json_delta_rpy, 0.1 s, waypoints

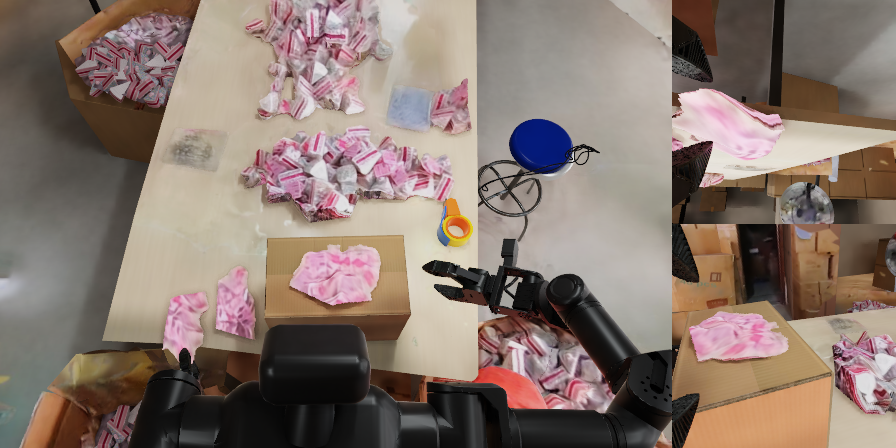R 369 -242 402, 31 83 -47, -17 -44 -88, 94. L 247 406 10, 89 29 -34, 33 10 94, 56. Camera -37 -33 1547, 43 0 -90, 2 -100 1

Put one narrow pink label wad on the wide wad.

{"right": {"position": {"x": 0.4, "y": -0.3, "z": 0.1}, "rotation": {"roll": 0.0, "pitch": -0.3, "yaw": -0.3}}, "left": {"position": {"x": 0.6, "y": 0.4, "z": 0.6}, "rotation": {"roll": 0.3, "pitch": 0.1, "yaw": -0.1}, "grip": 0.11}}
